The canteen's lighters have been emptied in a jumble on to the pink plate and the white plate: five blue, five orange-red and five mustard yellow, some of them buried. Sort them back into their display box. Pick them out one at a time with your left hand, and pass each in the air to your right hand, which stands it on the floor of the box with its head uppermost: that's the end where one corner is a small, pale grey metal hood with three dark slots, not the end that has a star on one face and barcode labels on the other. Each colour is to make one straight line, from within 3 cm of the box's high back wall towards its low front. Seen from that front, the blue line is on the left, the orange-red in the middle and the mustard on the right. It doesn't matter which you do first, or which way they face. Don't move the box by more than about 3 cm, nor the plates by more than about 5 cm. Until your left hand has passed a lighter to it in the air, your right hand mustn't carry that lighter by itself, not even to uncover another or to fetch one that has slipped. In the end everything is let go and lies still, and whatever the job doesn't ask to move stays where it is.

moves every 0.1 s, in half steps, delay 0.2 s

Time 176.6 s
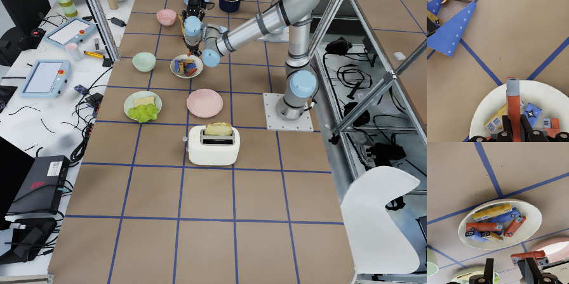C560 R479709554492571430595484473034 L480719524495584553575539446012

R501484463485484511500 L496478504516466474490
R501486466485486511500 L496478504514470475490
R500486467488486511500 L496480504513472477490
R500488470489488509500 L496482504513474477490
R500488470489488509500 L496482504513474477490
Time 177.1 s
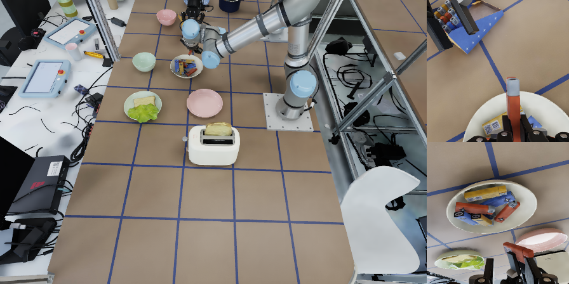C560 R479706548495563423598489484034 L480716525497580560590529467012

R501488472489488509500 L496484504510476477490
R500488473489488509500 L496484504510476477490
R500488476489490509500 L494486503509478481490
R502490477490490508500 L494488503509480481490
R500490479492492506500 L496488502508482483490
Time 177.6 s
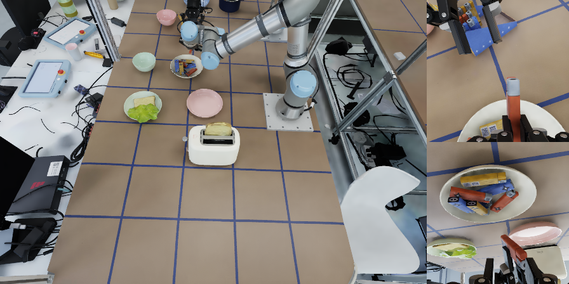C560 R479705544496559420599492490034 L480715525498577564596520479012

R500492482492492506500 L496490502506484484490
R500492482492494506500 L497490503506486487490
R501492484493494505500 L497490503506488487490
R499492486493494505500 L497490503505488488490
R499492489496496504500 L497492500504490490490
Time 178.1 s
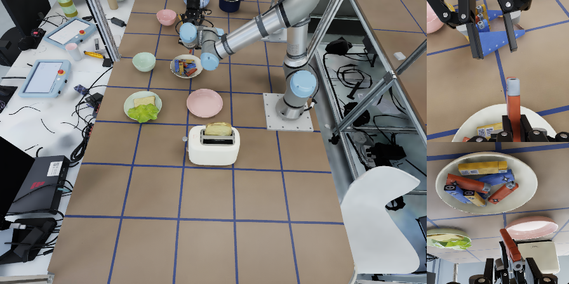C560 R480704541498555417600495494034 L479713526499574567599512488012

R499494489496496504500 L497492500504492490490
R501494490496496504500 L497492500504492493490
R500494492496496504500 L497492500504492493490
R500494492496496504500 L497494500504492493490
R500494492 L497494500504494493490
